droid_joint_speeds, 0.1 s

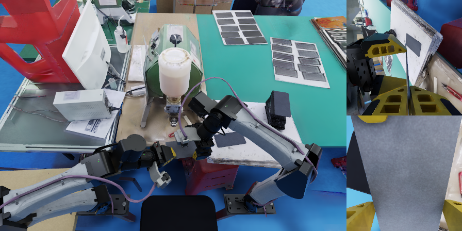R joints 46 90 90 -79 -22 -60, 169 -48 220, -16 39 -91, 95 31 -3, 70. L joints -62 50 43 -21 9 94, 125 25 248, 28 -85 -45, -15 42 -90, 2. Camera -115 40 868, 55 -3 -84, -1 -100 2

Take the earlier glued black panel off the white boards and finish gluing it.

[0.00, 0.00, 0.00, 0.00, 0.00, 0.01, 0.33, -0.06, -0.01, 0.00, -0.05, 0.00, 0.00, 1.00]
